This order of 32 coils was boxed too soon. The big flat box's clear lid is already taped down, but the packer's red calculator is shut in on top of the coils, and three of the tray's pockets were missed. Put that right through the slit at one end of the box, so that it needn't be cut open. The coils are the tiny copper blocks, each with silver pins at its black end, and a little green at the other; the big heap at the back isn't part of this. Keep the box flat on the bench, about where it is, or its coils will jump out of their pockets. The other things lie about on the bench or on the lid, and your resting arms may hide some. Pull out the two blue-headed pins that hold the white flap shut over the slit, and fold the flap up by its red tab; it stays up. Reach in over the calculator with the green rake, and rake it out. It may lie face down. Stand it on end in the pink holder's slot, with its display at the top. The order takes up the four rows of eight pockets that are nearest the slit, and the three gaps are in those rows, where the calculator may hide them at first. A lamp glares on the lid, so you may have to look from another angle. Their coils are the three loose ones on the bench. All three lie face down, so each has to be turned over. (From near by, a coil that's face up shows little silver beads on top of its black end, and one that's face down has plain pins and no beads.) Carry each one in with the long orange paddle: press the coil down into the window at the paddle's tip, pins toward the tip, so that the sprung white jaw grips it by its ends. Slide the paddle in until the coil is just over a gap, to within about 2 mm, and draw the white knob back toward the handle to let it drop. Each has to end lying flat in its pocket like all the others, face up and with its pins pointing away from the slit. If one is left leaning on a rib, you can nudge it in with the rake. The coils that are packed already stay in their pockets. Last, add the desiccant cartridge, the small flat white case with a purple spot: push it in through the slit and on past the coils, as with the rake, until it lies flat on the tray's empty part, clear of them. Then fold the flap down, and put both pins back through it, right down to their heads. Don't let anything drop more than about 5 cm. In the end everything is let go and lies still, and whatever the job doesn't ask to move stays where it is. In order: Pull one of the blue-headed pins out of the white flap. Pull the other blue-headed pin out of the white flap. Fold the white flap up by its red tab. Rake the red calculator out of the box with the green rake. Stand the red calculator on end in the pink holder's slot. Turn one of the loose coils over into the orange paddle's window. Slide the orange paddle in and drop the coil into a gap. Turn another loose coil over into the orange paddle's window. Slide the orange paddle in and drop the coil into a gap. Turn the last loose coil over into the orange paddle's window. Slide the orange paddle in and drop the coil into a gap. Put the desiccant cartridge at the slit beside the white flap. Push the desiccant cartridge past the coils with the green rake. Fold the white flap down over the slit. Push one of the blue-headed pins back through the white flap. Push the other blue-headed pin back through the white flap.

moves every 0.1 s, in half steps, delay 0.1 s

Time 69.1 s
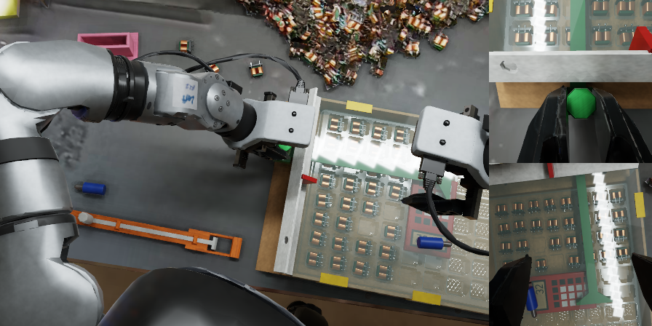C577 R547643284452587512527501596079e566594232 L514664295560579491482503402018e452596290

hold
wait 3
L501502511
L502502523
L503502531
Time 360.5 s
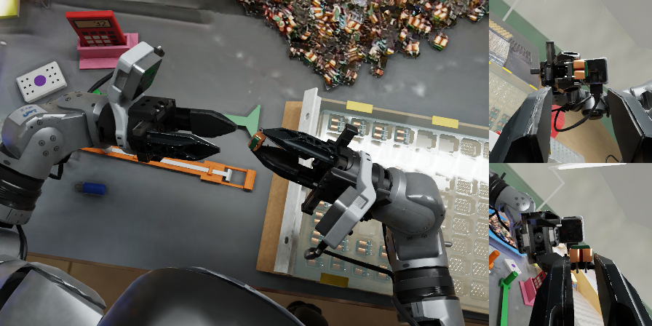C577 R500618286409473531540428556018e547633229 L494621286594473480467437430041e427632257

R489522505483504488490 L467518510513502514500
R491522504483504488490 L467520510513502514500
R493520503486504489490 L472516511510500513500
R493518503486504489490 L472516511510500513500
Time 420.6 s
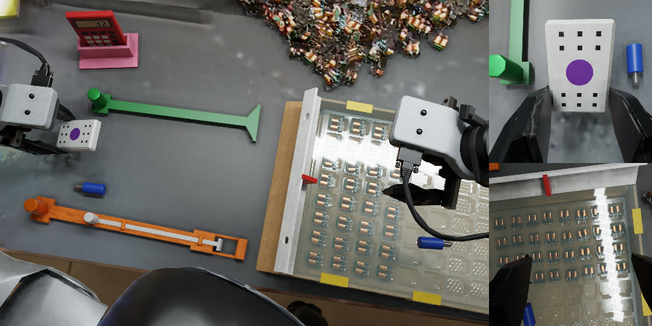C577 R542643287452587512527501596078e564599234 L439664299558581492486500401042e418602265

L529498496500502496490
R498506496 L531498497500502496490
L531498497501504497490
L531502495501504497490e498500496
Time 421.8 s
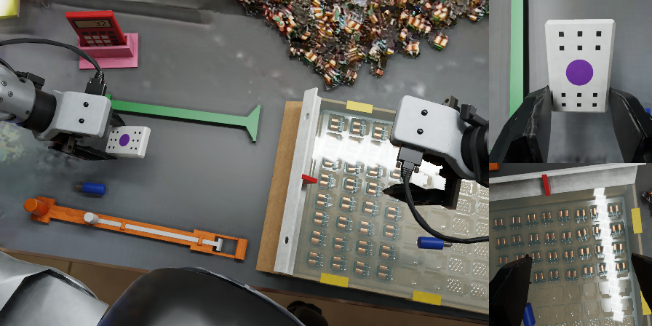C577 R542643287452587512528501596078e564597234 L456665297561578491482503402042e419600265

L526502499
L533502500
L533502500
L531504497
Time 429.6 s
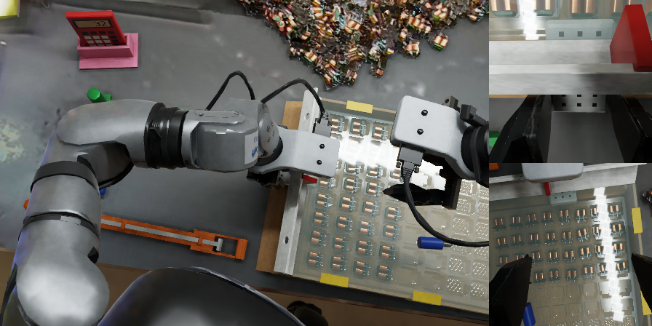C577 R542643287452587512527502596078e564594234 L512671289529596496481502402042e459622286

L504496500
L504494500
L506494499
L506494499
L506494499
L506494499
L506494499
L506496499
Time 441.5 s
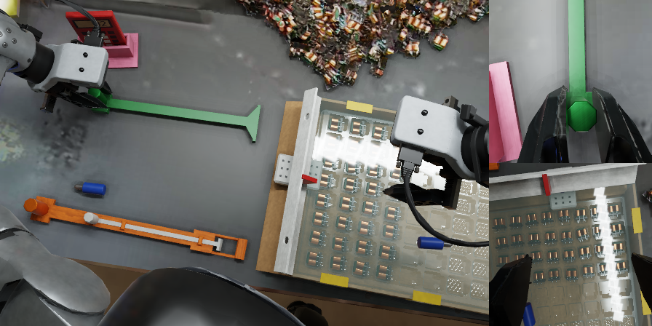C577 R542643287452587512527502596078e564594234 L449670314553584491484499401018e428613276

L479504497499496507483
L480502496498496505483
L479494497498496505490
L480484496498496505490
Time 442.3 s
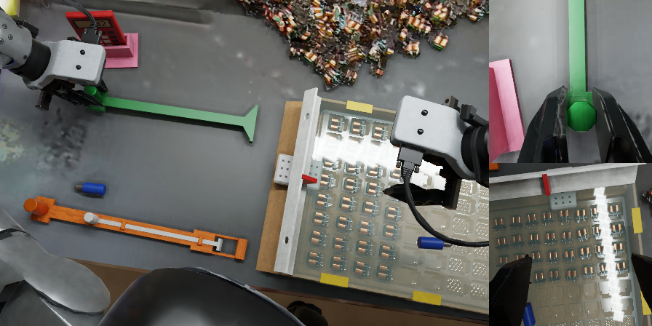C577 R542643287452587512527502596078e564594234 L448668314551585491484499401018e427611275

L484500499
L484500499
L482500499
L482500499
L484500499
L486500498
L486500498
L488500499
L488498499
L488498499
L488500499
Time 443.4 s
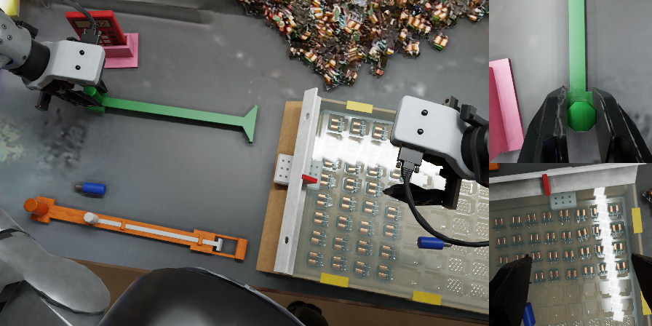C577 R542643287452587512527502596078e564594234 L447668314551585491484499401018e427611275

L487500500
L487500500
L488500499
L490500498
L490500498
L490500498
L489500501
L488500499
L493492490498498501490
L498486481498502501490
L503480477499502498490
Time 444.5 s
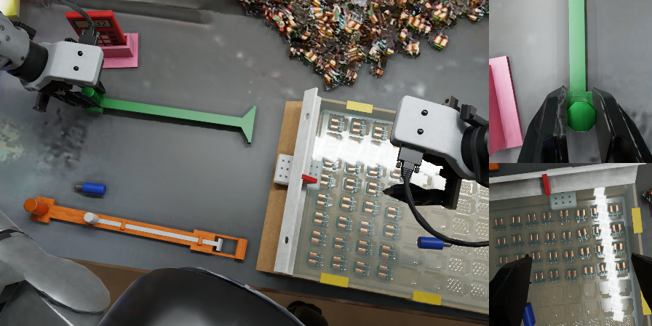C577 R542643287452587512527502596078e564594234 L447667313551586490484498401018e426610274

L504486476
L500492476499500498490
L499496478
L498498481500500500490
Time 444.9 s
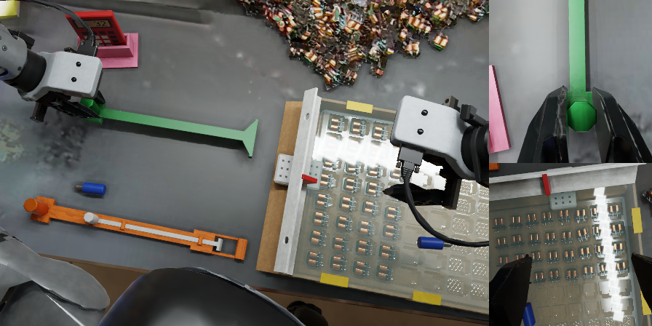C577 R542643287452587512527502596078e564594234 L448666308551585489482498402018e423605272

L495498480
L493500485
L494500487
L494500487501500502490
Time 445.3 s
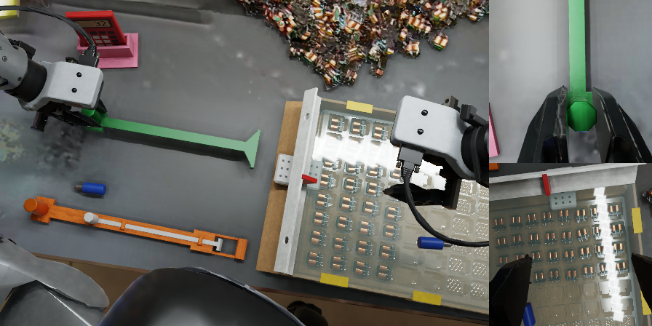C577 R542643287452587512527502596078e564594234 L449665305552585488481498402018e422602270

L493500485
L494500487
L492500488
L492502488
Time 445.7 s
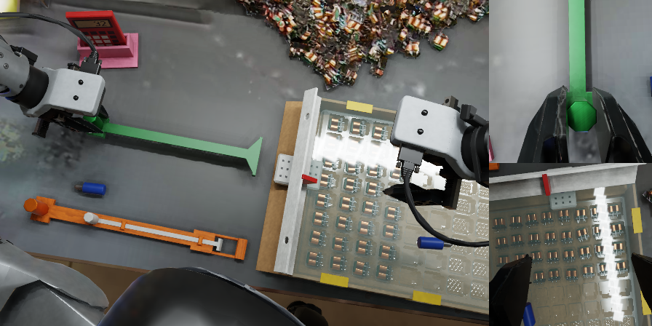C577 R542643287452587512527501596078e564594234 L449665303552585488480499402018e421600270

L492502488
L493502490
L494502492
L498502495
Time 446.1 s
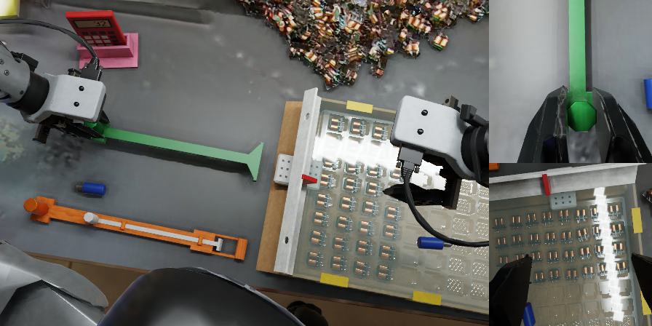C577 R542643287452587512527501596078e564594234 L450665301552584488480499402018e421599269

L498502495
L498504495
L498504495
L497504493
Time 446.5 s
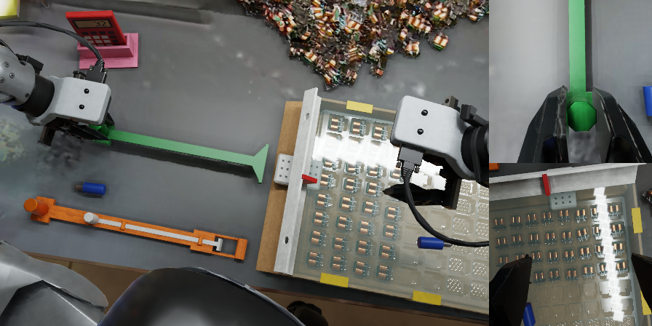C577 R542643287452587512527501596078e564594234 L452665301553584488480499402018e421598269

L491504495
L489502496
L488504497
L488504497
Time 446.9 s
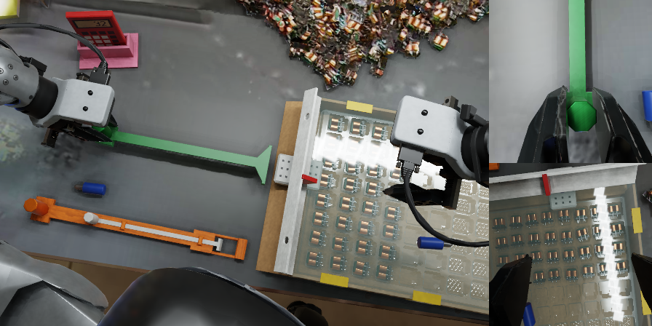C577 R542643287452587512527501596078e564594234 L453665300553584488480499402018e421598269

L487504500
L487504500
L487504500
L488504499
L488502499
L490502498
L490502498
L490502498
L490502498
L490502498
L490502498
L491502500
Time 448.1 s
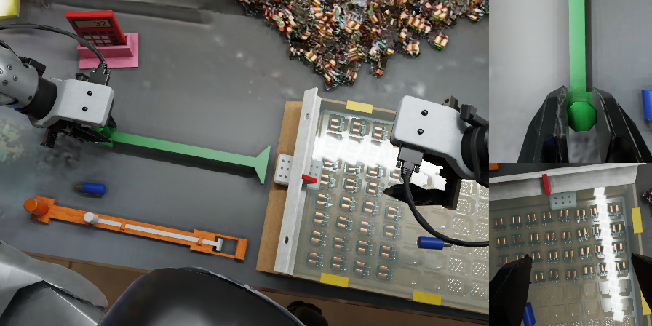C577 R542643287452587512527501596078e564594234 L452666300552585489480499402018e421598269

L494500501
L496500500
L496500500
L496500500
L496500500
L496500500
L496500500
L496500500
L496500500
L496500500
L502500499
L509500496500498504490
L517500494
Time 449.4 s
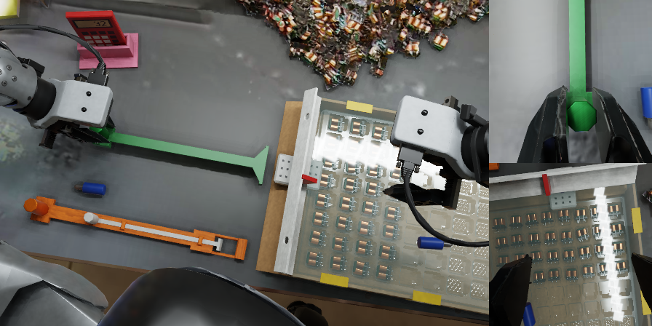C577 R542643287452587512527501596078e564594234 L452666300551585489481498402018e421597269

L522500495
L523502496
L523500498
L525498497
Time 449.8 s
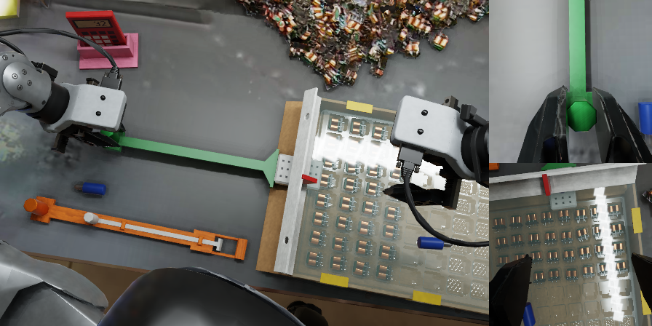C577 R542643287452587512527501596078e564594234 L455666299550586489482498402018e421596269

L529498496
L531498495
L531498497
L525498497
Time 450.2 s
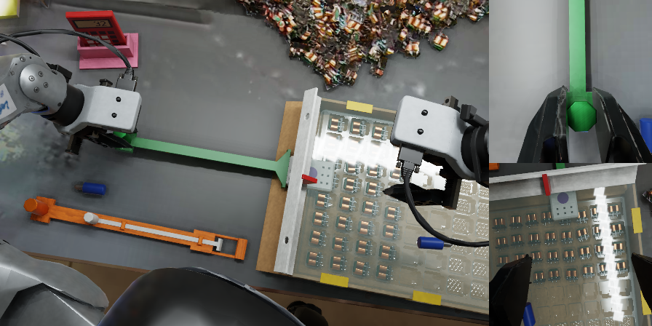C577 R542643287452587512527501596078e564594234 L460666298550586489482498402018e422596270

L526500495
L527500497
L527500497
L524498496
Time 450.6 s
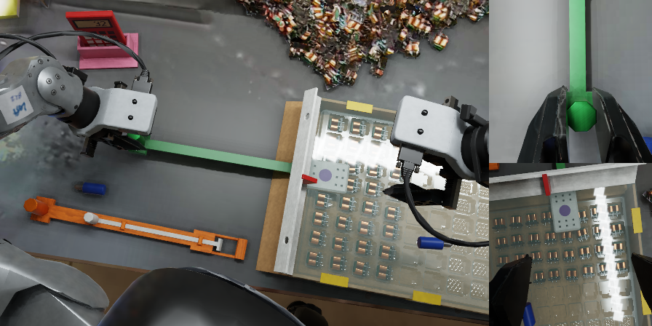C577 R542643287452587512527501596078e564594234 L465666297550586489483498402018e422597270

L523498496
L523498496
L519498498
L519498498
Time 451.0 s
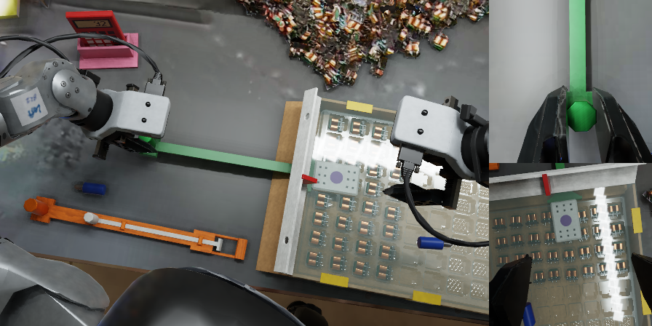C577 R542643287452587512527501596078e564594234 L468666297550586489483497402018e422598271

L520498500
L523498498
L523498496
L515498500
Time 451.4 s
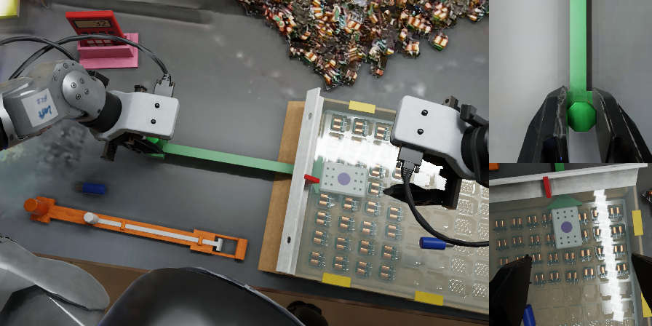C577 R542643287452587512527501596078e564594234 L471666296550586489483497402018e423600271

L513496500
L512496501
L513496500
L515496500
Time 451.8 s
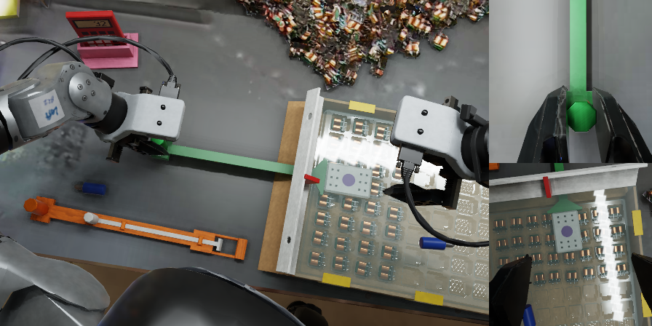C577 R542643287452587512527501596078e564594234 L472666296549586489483497402018e423600271

L516496501
L515496500
L515496500
L515496500
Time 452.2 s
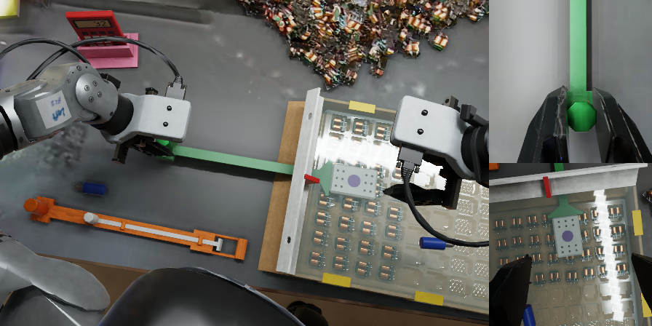C577 R542643287452587512527501596078e564594234 L474666295550586489483497402018e423601272

L518496501
L513496500
L508496503
L505496502
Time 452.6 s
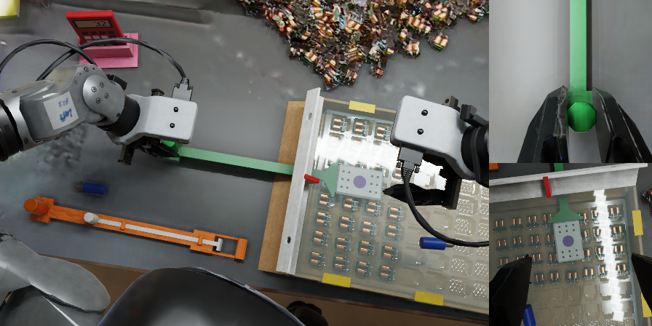C577 R542643287452587512527501596078e564594234 L476666295550586489483497402018e423602272

L503496503
L503496503
L505496502
L505496502
L505496502
L503496503
L503496503
L503496503
L503496503
L503496503
L503498503
L512498501503500497490
L518498501502502495490
L528496498
L533496496
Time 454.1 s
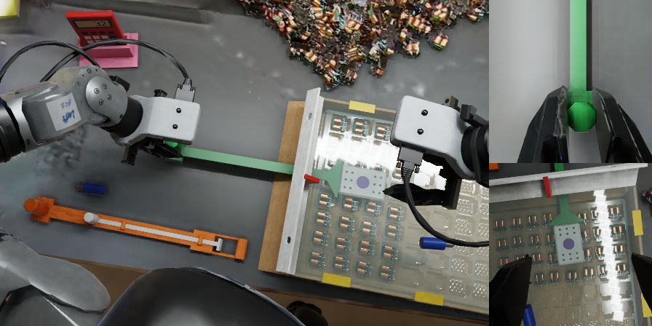C577 R542643287452587512527501596078e564594234 L478666295551585489483498402018e424603273

L523498496
L523500496
L527500497
L524498496
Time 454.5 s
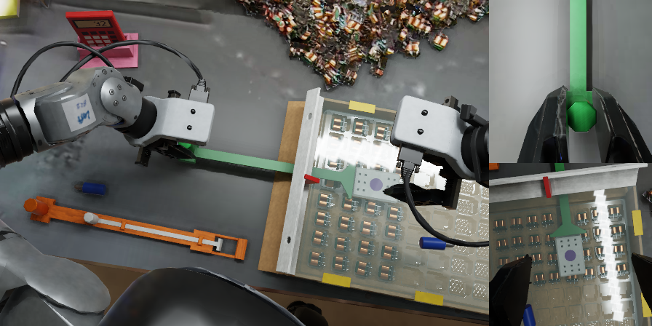C577 R542643287452587512527501596078e564594234 L483665294552585489482498402018e425606274

L523500496
L526500495
L523500496
L523500496
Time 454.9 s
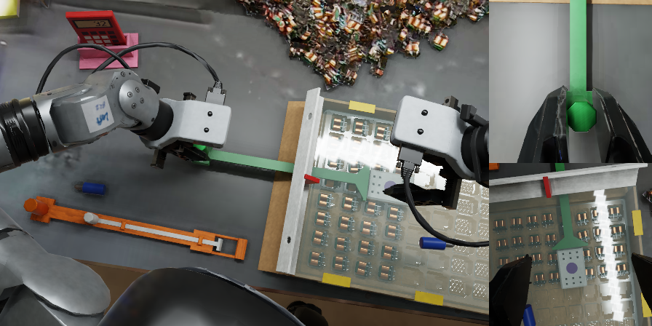C577 R542643287452587512527501596078e564594234 L487665294552585489482498402018e427608276

L527498497
L525498497
L523498496
L527498497
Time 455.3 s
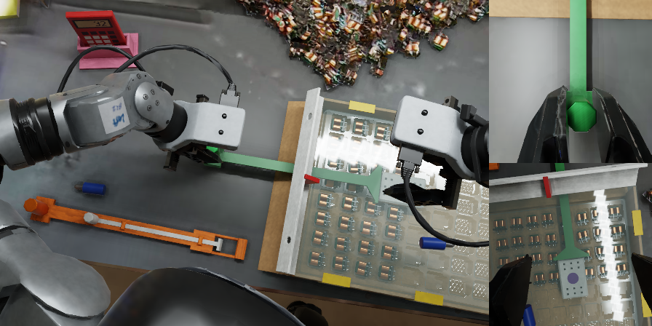C577 R542643287452587512527501596078e564594234 L491665293551585489483498402018e430611278

L525498497
L524498496
L527498497
L524496496
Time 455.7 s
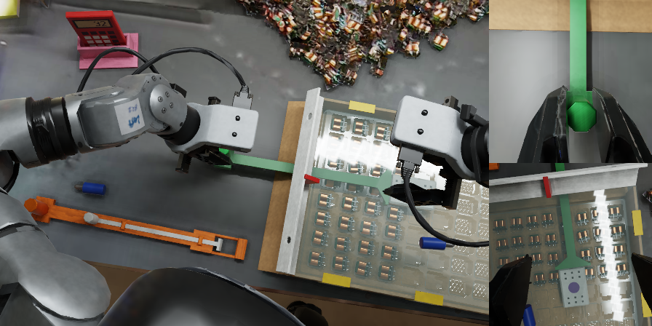C577 R542643287452587512527501596078e564594234 L495666292551585489483498402018e433613279

L523498496
L524498496
L528496494
L523496496
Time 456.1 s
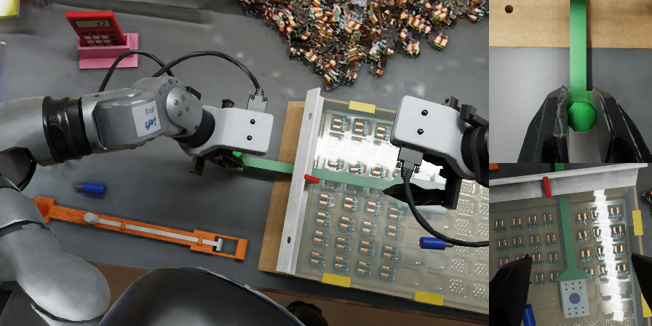C577 R542643287452587512527501596078e564594234 L499666292551585489482498402018e436615281

L523496496
L523496496
L521498497
L519496498
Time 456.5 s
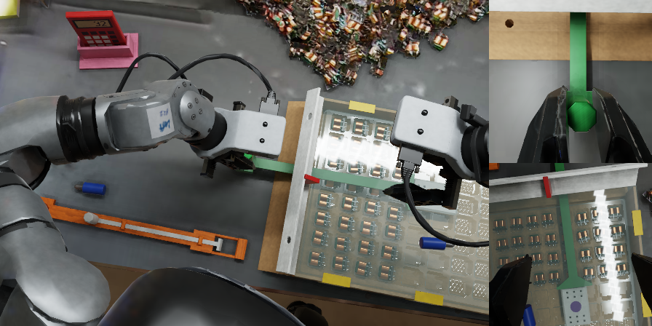C577 R542643287452587512527501596078e564594234 L502665291551586489482498402018e439616282

L519496498
L517496499
L516496497
L516496497
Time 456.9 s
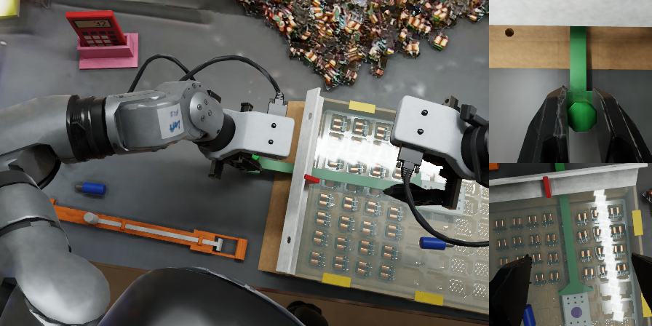C577 R542643287452587512527501596078e564594234 L505666291551586489482498402018e441617283

L516496497
L517496499
L517494499
L517494499
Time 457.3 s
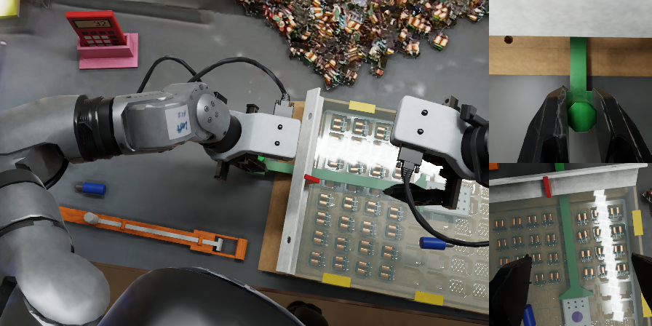C577 R542643287452587512527501596078e564594234 L506666290551586489482498402018e442618283

L516494497
L516496497
L516494497
L516494497
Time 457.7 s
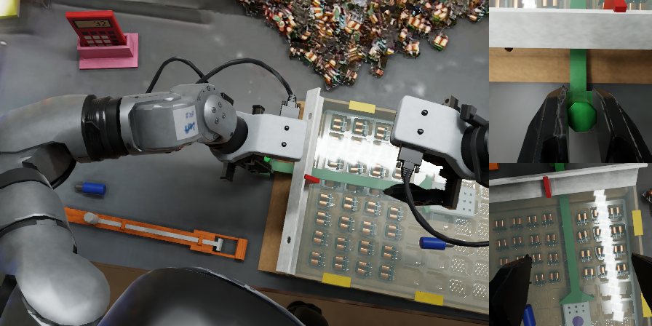C577 R542643287452587512527501596078e564594234 L508666290550586489482498402018e444619284

L513494499e511510499
L508494499
L506494504
L506494504
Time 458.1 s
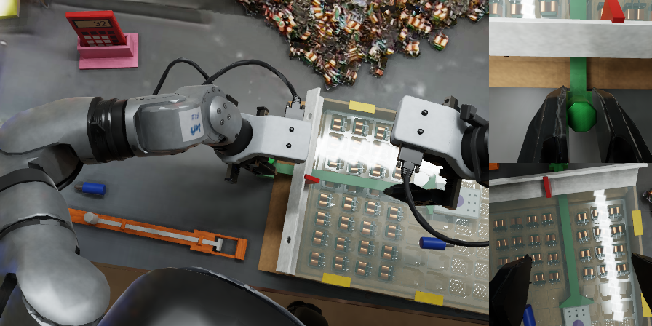C577 R542643287452587512527501596078e564594234 L509666290550586489483498402018e445620284

L507494501
L506494499
L506496499
L506494499
L506494499
L506494499
L506494499
L506494499
L506494499
L504496500
L504496500
L504496500
L504496500
L504496500
L504496500
L504496500
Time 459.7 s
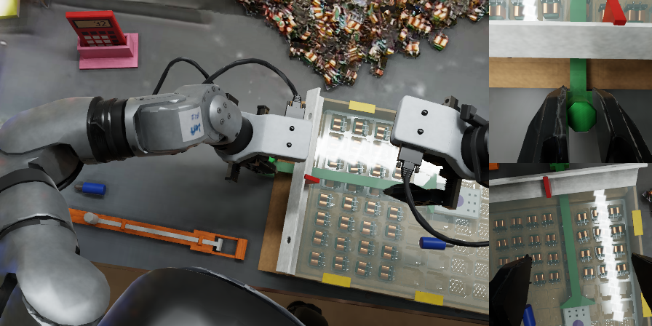C577 R542643287452587512527501596078e564594234 L510665290551586490483498402018e446620284

L504498500
hold
hold
hold
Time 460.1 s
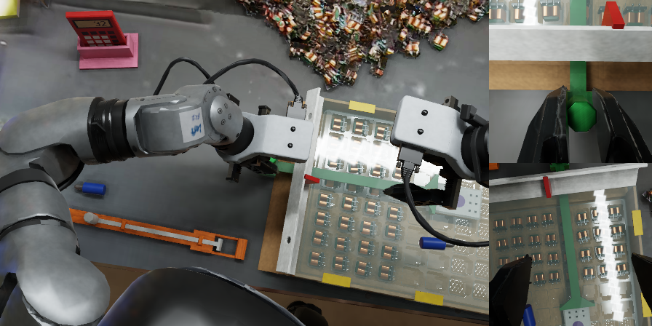C577 R542643287452587512527501596078e564594234 L510665290551585490482499402018e445620284

hold
L490496502
L478494505
L469494505499502498490
L468498502
L470500501
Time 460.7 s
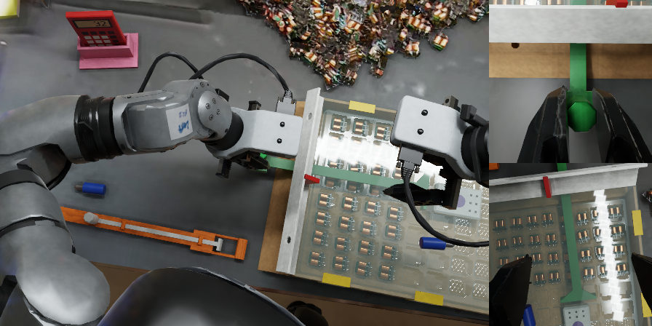C577 R542643287452587512527501596078e564594234 L506664291551585490482499402018e442618283

L470500502
L469500503
L467500504
L475500503
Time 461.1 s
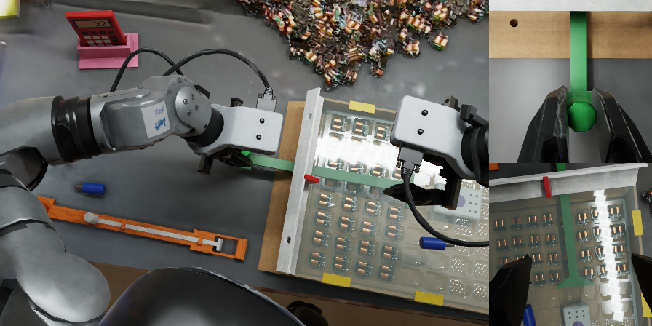C577 R542643287452587512527501596078e564594234 L501664292551585489481499402018e437616281

L475500503
L471500504
L465502505
L473500503
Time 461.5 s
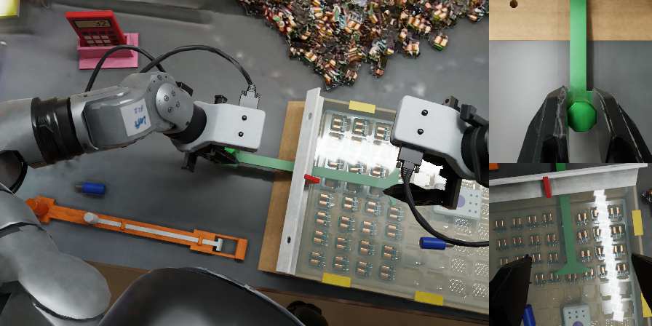C577 R542643287452587512527501596078e564594234 L496664293552585489481499402018e433614279

L471500504
L469500505
L464502508
L472502506
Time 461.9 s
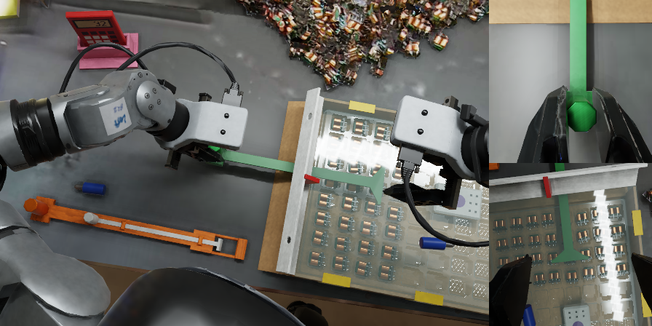C577 R542643287452587512527501596078e564594234 L491664293552585489481499402018e429611277

L472500506
L469500505
L463502506
L469502505
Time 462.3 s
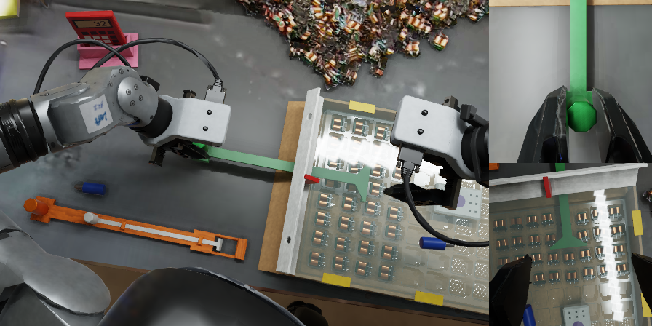C577 R542643287452587512527501596078e564594234 L486664295552585489480500402018e427608275

L472500506500498500490
L468500506
L463500506
L469500505
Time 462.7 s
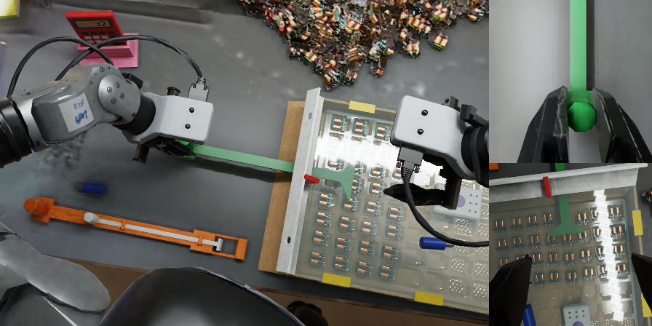C577 R542643287452587512527501596078e564594234 L481664296551585490480501402018e424605273

R491506500501498508460 L471500504e491494489
R483512497503498516460 L468502506e491492489
R476514496506498524460 L463500510
R476508500507498521478 L471496513
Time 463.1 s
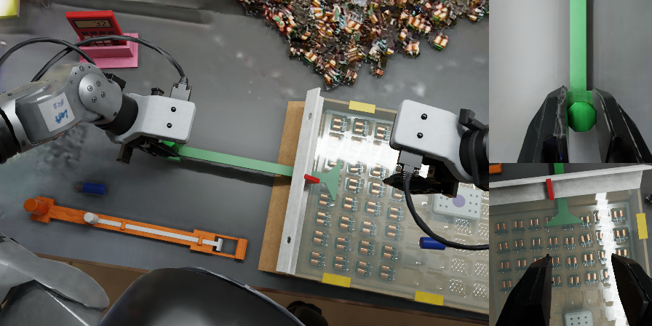C577 R540644286448584512527502596040e565596234 L476665296552585489480499402018e422603271

R477506502507498521491 L468500508
R478508501505498522500 L466502507
R473512499506496524500 L461500507
R478508499505498520500 L467500509
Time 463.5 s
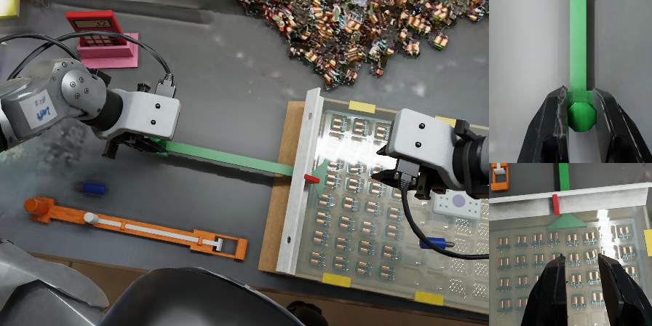C577 R537647285438577514525503597025e565600233 L471664297552585489479500402018e422601270

R476508500507498521500 L468500506
R475508498506498524500 L466500507
R472510497507498525500 L459500507
R478506501505498520500 L467500509
